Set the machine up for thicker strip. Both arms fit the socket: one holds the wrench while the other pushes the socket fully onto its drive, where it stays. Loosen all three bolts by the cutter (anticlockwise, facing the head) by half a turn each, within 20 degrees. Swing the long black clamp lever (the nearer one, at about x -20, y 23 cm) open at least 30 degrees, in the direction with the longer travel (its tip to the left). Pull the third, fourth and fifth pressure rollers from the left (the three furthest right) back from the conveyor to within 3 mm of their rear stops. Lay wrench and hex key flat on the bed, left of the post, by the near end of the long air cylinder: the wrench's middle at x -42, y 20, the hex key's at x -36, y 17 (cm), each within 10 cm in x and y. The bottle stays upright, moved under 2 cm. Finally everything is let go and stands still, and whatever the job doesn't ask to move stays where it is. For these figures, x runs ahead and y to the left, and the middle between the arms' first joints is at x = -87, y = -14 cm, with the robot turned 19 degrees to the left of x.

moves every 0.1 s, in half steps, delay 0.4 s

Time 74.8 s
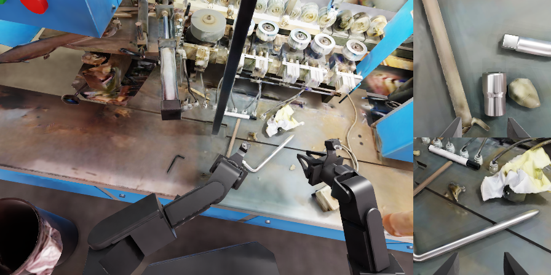C563 R591652315470558576593501536032e636657214 L539680308525590537582501443031e459639254

L512514495e511494509
L515506493
L514496499
L514494501
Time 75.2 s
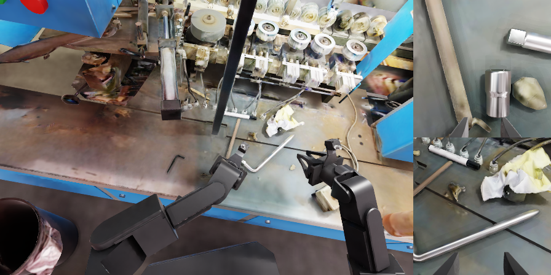C563 R591652315470558576593501536032e636657214 L538683308522591536585501447023e460640254

L514494501
L514494499
L512496499
L508498499
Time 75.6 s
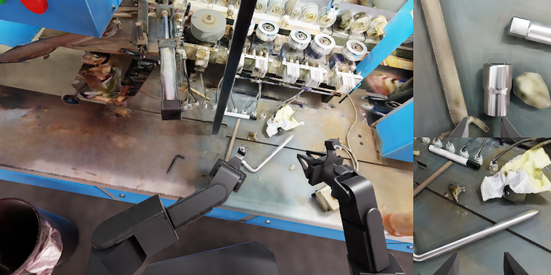C563 R591652315470558576593501536032e636657214 L538686307521592535585501447023e461640254

hold
hold
hold
L502506502
L504510504
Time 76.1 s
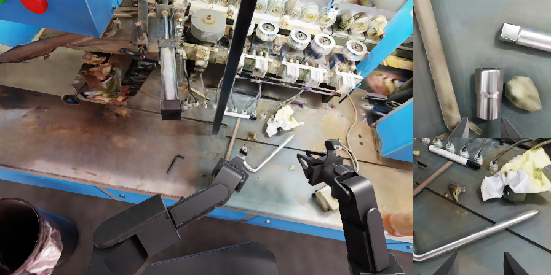C563 R591652315470558576593501536032e636657214 L540685307521591535585500447023e462640255

L504510504
L504512502
L506514501
L504514500
L504516498
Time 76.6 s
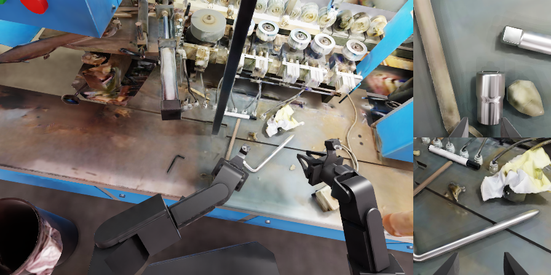C563 R591652315470558576593501536032e636657214 L540686308521591535585500447023e462640255

L504518500
L504514498
L502510496
L500506496
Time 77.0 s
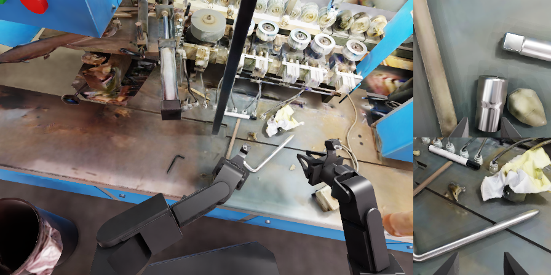C563 R591652315470558576593501536032e636657214 L541687309521591535585501447023e463640255

L500506496
L500504496
L500504496
L500504496
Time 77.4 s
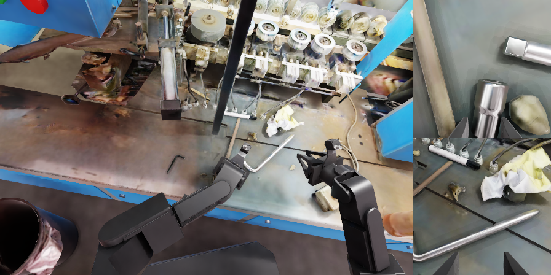C563 R591652315470558576593501536032e636657214 L541688310521591535585501447023e464640255

L500502496
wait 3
L500500500500500498476
L500500500500500498476
L498500500500500500479
L498500500500500500480
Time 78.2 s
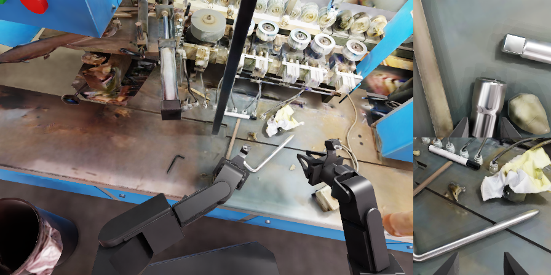C563 R591652315470558576593501536032e636657214 L541689309521591535585501447023e464640255

L498500500500500500480
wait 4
L498482502
L498466500
L498438504
L497418506
L495422516508502497490
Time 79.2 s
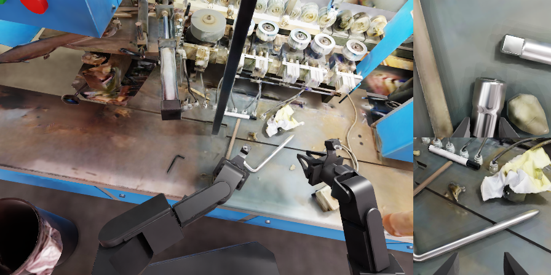C563 R591652315470558576593501536032e636657214 L542689309521591535585501447021e464640255

L479428514511512493490
L457436506509520493490
L453448514510512495490e437460504
R478516496493492493500 L450446518513514493490e432456500
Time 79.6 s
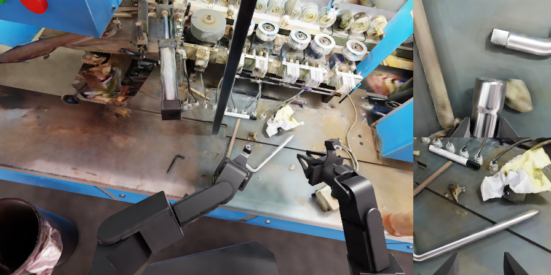C563 R591652315470558576593501536032e636657214 L542681307521592533584500446021e463638256

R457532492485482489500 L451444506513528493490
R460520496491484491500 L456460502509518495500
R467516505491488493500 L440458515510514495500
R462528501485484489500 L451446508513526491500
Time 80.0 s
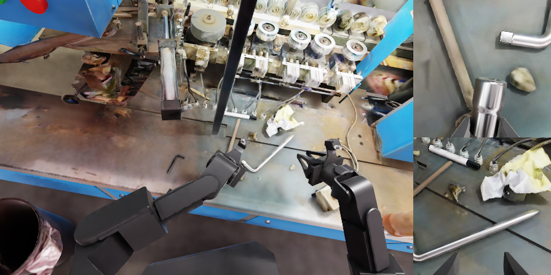C563 R591652314470559575593501536032e636657214 L536672308529590533578498437012e453633256

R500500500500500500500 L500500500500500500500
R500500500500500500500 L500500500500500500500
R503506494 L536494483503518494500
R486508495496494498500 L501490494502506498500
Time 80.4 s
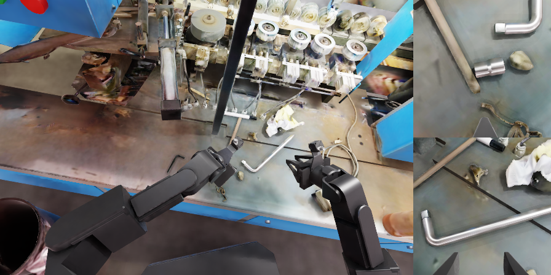C563 R582658312466568565589500547032e635657217 L530666306540587530564496423000e443628254

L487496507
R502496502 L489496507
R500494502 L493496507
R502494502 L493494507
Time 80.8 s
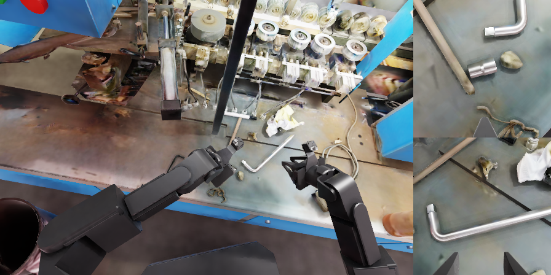C563 R581660311465569563588500548032e635657218 L530664305544585528561495421000e441627254

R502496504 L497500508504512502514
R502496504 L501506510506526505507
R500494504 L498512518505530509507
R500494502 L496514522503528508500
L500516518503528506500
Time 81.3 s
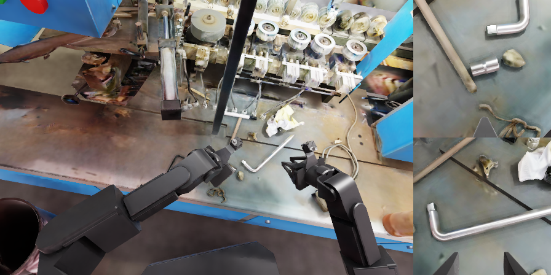C563 R581660311465570563588500548032e635657219 L530664305544585528559496420001e440626254

L507514517503530506500
L513514515503530506507
L516510518503532506507
L515510517503532506508
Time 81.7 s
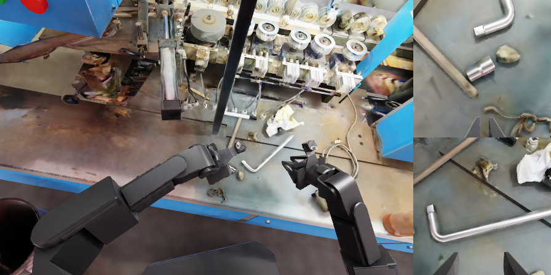C563 R581659312465569563588500548032e635657219 L530665306547586522539502408006e440621257

L510512521505530507505e536480527
L510512521507530509506e538482525
L515512517505530507504
L516508520505530507506
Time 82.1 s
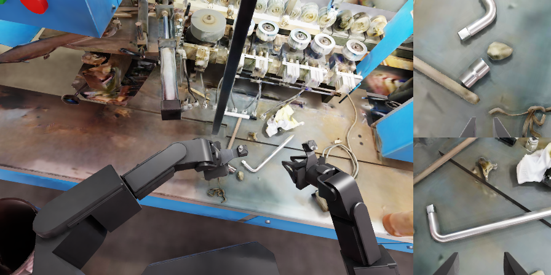C563 R581659312466569563588500548032e635657219 L532668307549586512516505401013e443616261

L512508519505530507505
L512512519505530507507
L512510519505530509505
L515510517505530509506
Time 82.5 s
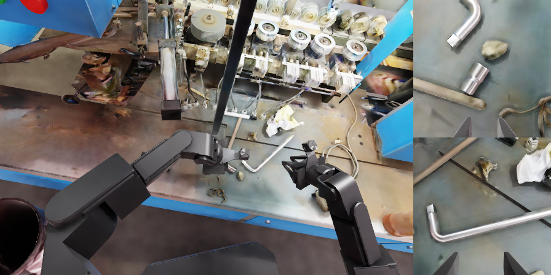C563 R581659312465569563588500548032e635657219 L533670309548588504492509401019e449612265

L517508516505530507500
L515510513503530506506
L515512513503528506500
L517514514504524504505
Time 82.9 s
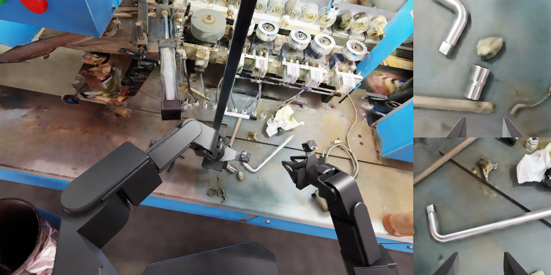C563 R581659312466569563588500548032e635657219 L534672311545589497469512406027e457608270

L517518510504522504500
L511514507501512506500
L509512507501504506500
L509510507
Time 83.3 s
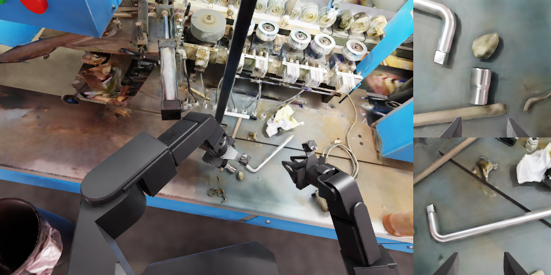C563 R581659312466569563588500548032e635657219 L535675313541591490449514415033e466603273

L505514507
L510516503
L510518501
L512516501e524494504
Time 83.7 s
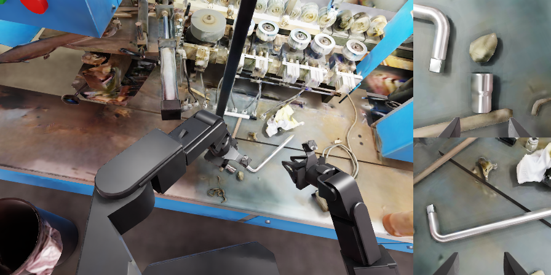C563 R581659312466569563588500548032e635657219 L536678314539591487443513419035e472601275

L510512501e522492504
L508506499
L510500501
L512498501
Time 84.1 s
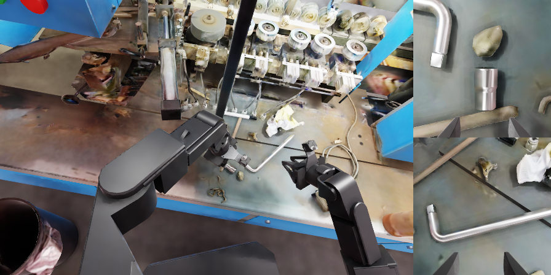C563 R581659312466569563588500548032e635657219 L536680315539592489443514419035e473601275

L512498499
L512498501
L510498499
L504498500
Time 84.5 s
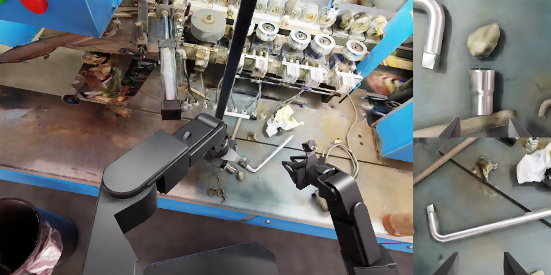C563 R581659312466569563588500548032e635657219 L536682314538592488443513419035e475601275

hold
hold
L502504500
L506508499
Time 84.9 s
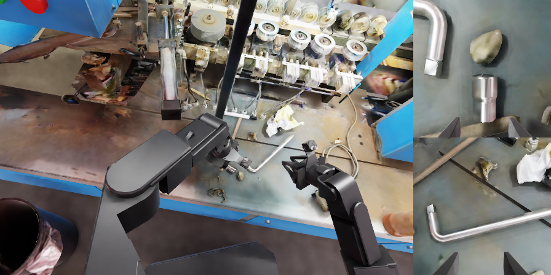C563 R581659312466569563588500548032e635657219 L538682314538592488442513420035e476601275

L506512497
L511514493
L509516493500502500500
L507516495
L507520491
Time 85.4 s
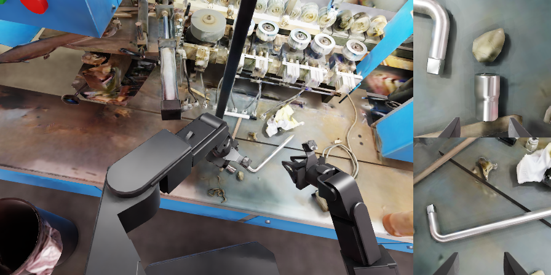C563 R581659312465569563588500548032e635657219 L538682315538592489442514419035e476601276

L507522491498502502500
L507520491
L507520493
L507522493
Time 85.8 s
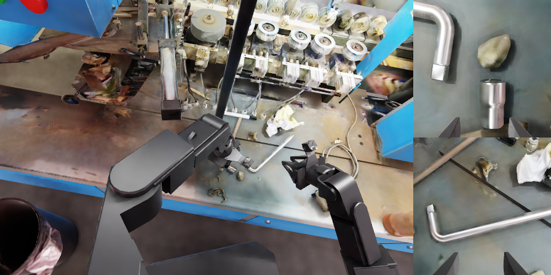C563 R581659312465569563588500548032e635657219 L540683315539592489442515420035e478601276

L507522491
L505522490
L505520492
L501518494
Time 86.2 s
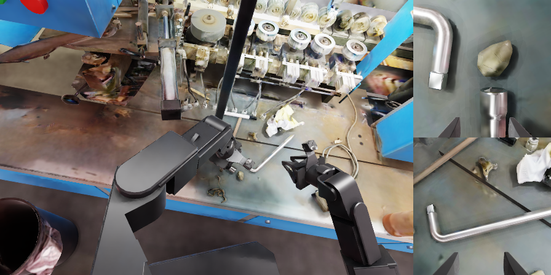C563 R581659312465569563588500548032e635657219 L541685314538592488442514420035e480602276

L501518494
L501518494
L501518494
L501518494
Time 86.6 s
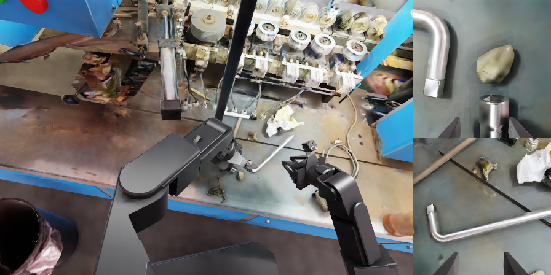C563 R581659312465569563588500548032e635657219 L542687314538592488442514420035e481603275

L501518494
L499516494
L499512494
L501510494
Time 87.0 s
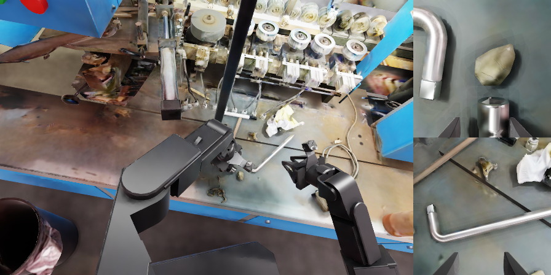C563 R581659312465569563588500548032e635657219 L542688314538592488442514420035e482604275

L498510496
L501510494
L501508494
L500500500
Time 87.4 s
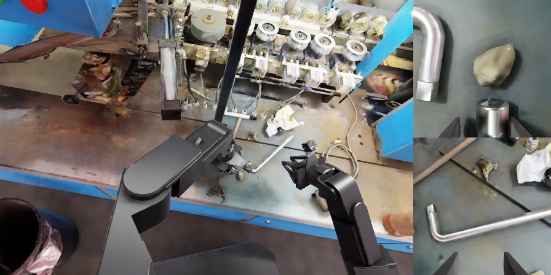C563 R581659312465569563588500548032e635657219 L542689314538592488442514420035e482604275

hold
hold
L500498500
hold
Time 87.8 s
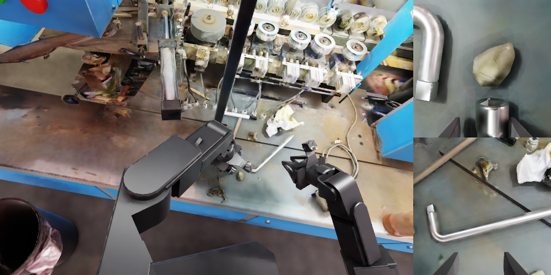C563 R581659312465569563588500548032e635657219 L542689314538592488442514420035e482604275

L500498496500500500465
L503496492500500502465
L505496492500500500478
L505496492498502498479
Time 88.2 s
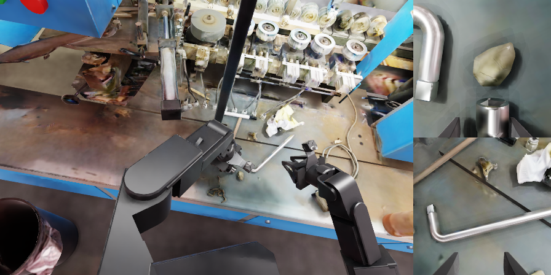C563 R581659312465569563588500548032e635657219 L542689314538592488442513420035e482604275

L505498492498502496479
L505496494
L503498494
L502496496
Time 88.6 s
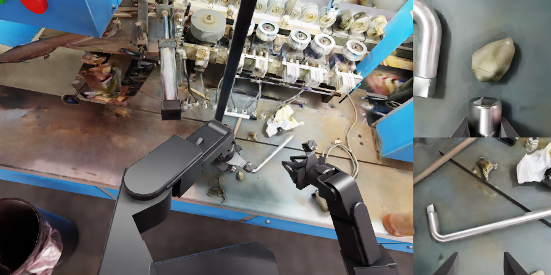C563 R581659312465569563588500548032e635657219 L541689314536593489441513420021e482604275

hold
hold
L496498500
L494500501
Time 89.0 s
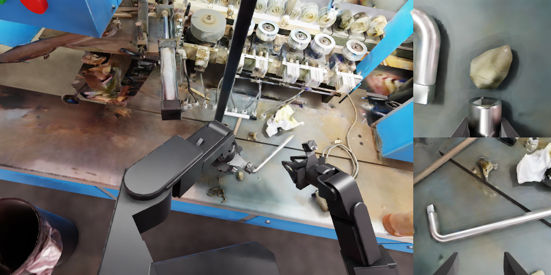C563 R581659312465569563588500548032e635657219 L542689313536592488441513420021e482605275

L494500501
hold
hold
hold
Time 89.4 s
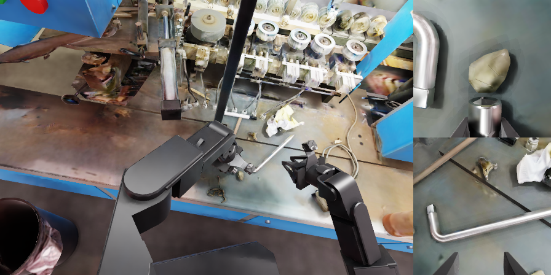C563 R581659312465569563588500548032e635657219 L542689313536592488440513421021e482605275

hold
L502486500
L502474500
L504460498
L504452500
L504440500502498498490
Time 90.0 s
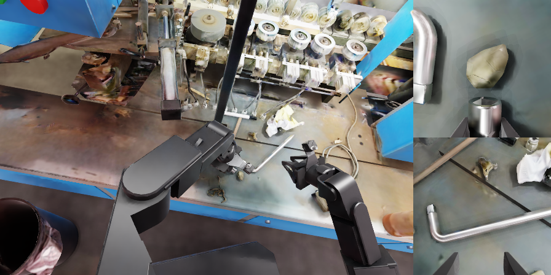C563 R581659312465569563588500548032e635657219 L542689313536592488441513420021e481604275

Re512492503 L503436494500494498490
Re512490503 L497446492501486494490
L488456497501478492490
L480466496497474492490
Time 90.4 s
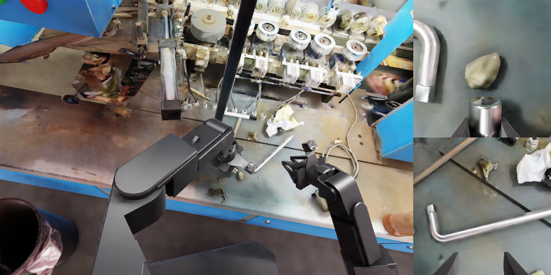C563 R581659312465569563588500548032e636657219 L542684311536592487442511420021e478603275

L477478488495472491490
R476516498492490495500 L479480490497472492490
R452534494483480488500 L477476488497472492490
R438538496479476486500 L479476490497470492490
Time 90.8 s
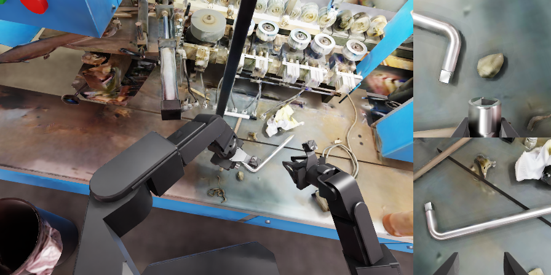C563 R582660311466570563588499548032e637656220 L540673311540591492453512412021e467604274

R446538503479480486500e496482568 L481476486497472492490
R447542503481480486500e498478566 L481476484497472492490
R451548504481480484500 L481474486497472492490
R467548513487488489500 L481472486497472490490
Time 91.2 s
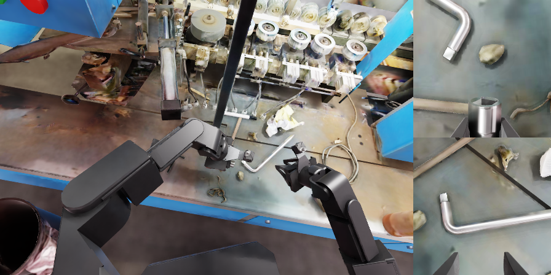C563 R575663309464576554583499556032e636655224 L535669310545589499476511403021e455608269

R472548520490494495500e490490539 L483474486497472492490
R483536513494498497500e499486528 L491482487499486494490
R497516510 L493480487499486494490
R509502509 L489476493497474492490
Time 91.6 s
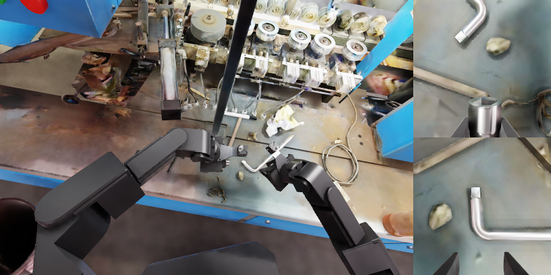C563 R565671309465585539573499568032e634653234 L530665309549587508500509400021e445611264

R511498513 L489482489499484494490
R509498511e516478518 L489486489499488494490
R507498509e518476518 L495482493499482494490
R508502503 L491480491499482494490
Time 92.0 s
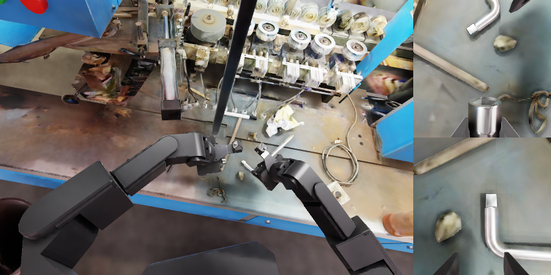C563 R560677309464587535571501570032e633652239 L526662308550585515518507402021e438613259

R496502500 L495488490498492496490
L499490492498494496490
Re511484513 L496488496498490496490
Re513480513 L490486495498486496490
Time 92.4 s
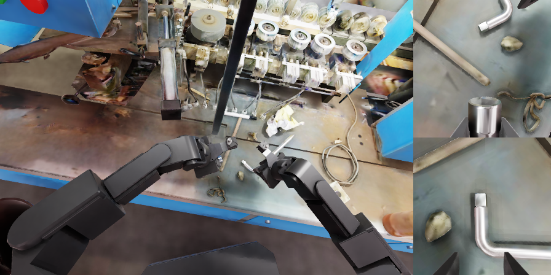C563 R562676311466587536572500569032e636649241 L523659308551584521532504405021e434615255

L488486495498486496490
R506496503 L495488493498490496490
L501492494
L504496496
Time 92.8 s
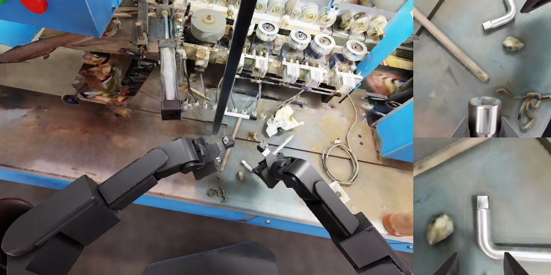C563 R561677310465587535572501569032e636649241 L522657307551583524539502408021e432616253

L504496498
L502498498
L502498500e502510496
hold
